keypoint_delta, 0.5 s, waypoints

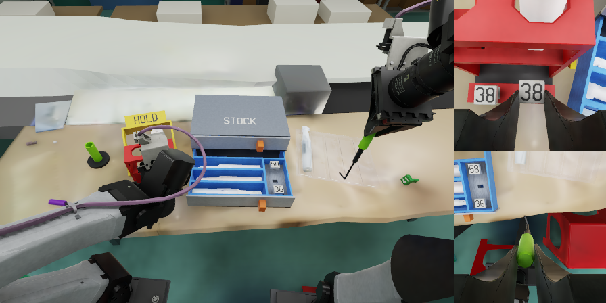R 287 316 323, 2 87 49, 100 0 -5, 17. L -150 541 344, -21 54 82, 96 -4 27, 26. Camera 628, 2 77 64, 100 -2 0

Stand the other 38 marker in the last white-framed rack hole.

R500500500517500499483500501 L500498499480503493531501508
